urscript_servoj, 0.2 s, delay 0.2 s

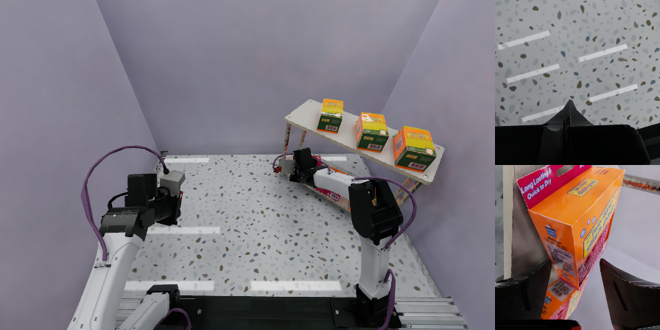R joints 20 118 84 -7 25 -69, 536 -224 105, 77 -17 -61, 59 -15 79, 66. L joints 2 53 60 -55 11 12, 236 287 217, 67 -18 -72, -25 -97 0, 0. Camera -120 45 809, 70 2 -72, 1 -100 -2
servoj([0.3516, 2.0590, 1.4618, -0.1280, 0.4347, -1.1959]) # right
rq_move(60) # right
servoj([0.0276, 0.9256, 1.0534, -0.9556, 0.1954, 0.2095]) # left
rq_move(255) # left

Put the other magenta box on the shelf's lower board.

servoj([0.3935, 1.9790, 1.3604, -0.0728, 0.4687, -1.1825]) # right
